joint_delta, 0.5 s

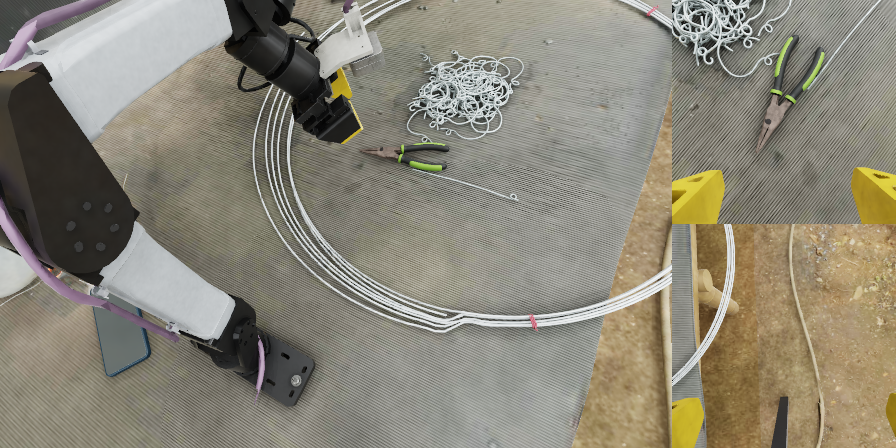R joints -13 77 96 -83 -6 -11, 276 -336 306, 46 0 -89, -1 -100 0, 94. L joints 9 95 77 -57 25 55, 358 278 146, 29 -37 -88, -76 -65 2, 66. Camera 53 14 568, 29 40 -87, 47 -85 -24

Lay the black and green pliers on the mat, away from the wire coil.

L469665554513565737489
